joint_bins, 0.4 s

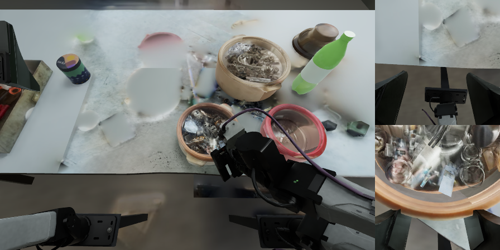R joints 46 67 24 -4 8 8, 205 -121 38, 57 39 -72, 58 -81 1, 71. L joints 12 86 110 -86 5 9, 277 361 305, 47 2 -88, 3 -100 -1, 85. Camera 55 0 564, 45 1 -89, 1 -100 0

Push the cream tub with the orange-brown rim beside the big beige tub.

132 136 131 150 141 138 206 128 128 128 128 128 128 252
